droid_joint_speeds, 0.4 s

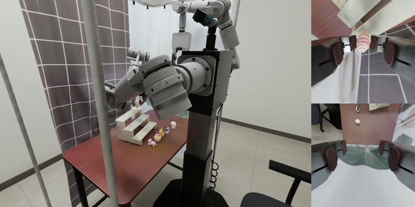R joints 69 106 -100 -65 21 -96 87, 373 -411 491, 0 4 -100, 100 -1 0, 101. L joints -148 -102 -49 90 -22 -109 -29, 560 -54 221, 47 -25 -85, 47 88 0, 43. Camera -249 797 651, 55 -76 -34, -81 -59 0

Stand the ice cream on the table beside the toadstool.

[0.00, 0.00, 0.00, 0.00, 0.00, 0.00, 0.00, 0.00, 0.00, -0.02, 0.00, 0.00, 0.00, 0.00, 0.00, 0.59]
